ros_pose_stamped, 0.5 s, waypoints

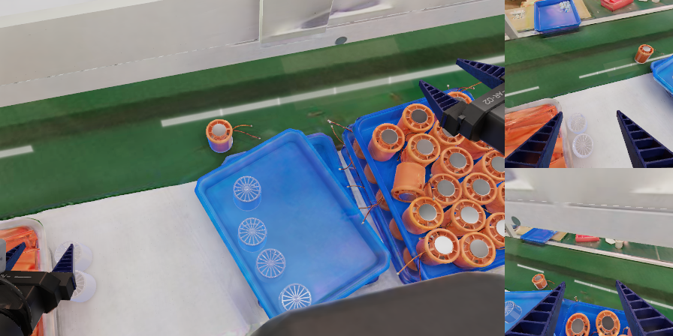R 436 -313 360, 90 32 -30, 33 -94 -1, 69. L 339 312 228, 78 -19 -59, -25 -97 -1, 73. Camera 144 31 885, 37 -8 -93, -21 -98 0
right_pose: {position: {x: 0.4358, y: -0.3133, z: 0.3601}, orientation: {x: -0.795, y: -0.134, z: -0.582, w: 0.103}}
right_gripper: {position: 0.0694}
left_pose: {position: {x: 0.3394, y: 0.3123, z: 0.2279}, orientation: {x: 0.884, y: -0.113, z: 0.451, w: 0.052}}
left_gripper: {position: 0.0731}

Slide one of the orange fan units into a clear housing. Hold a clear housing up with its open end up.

right_pose: {position: {x: 0.4157, y: -0.3061, z: 0.2761}, orientation: {x: -0.829, y: -0.330, z: -0.420, w: 0.166}}
left_pose: {position: {x: 0.3520, y: 0.1477, z: 0.1903}, orientation: {x: 0.853, y: -0.182, z: 0.478, w: 0.102}}
left_gripper: {position: 0.0720}
